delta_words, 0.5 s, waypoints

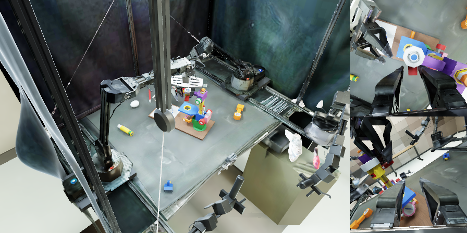R -10 866 974, 42 -11 -90, -79 45 -42, 27. L 52 805 948, 7 96 25, 98 -2 -18, 28. Camera 1017, 0 71 71, 100 0 0

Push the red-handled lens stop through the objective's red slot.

R right 0 close 1 L right 1 up 29 near 13 cw 1 close 1
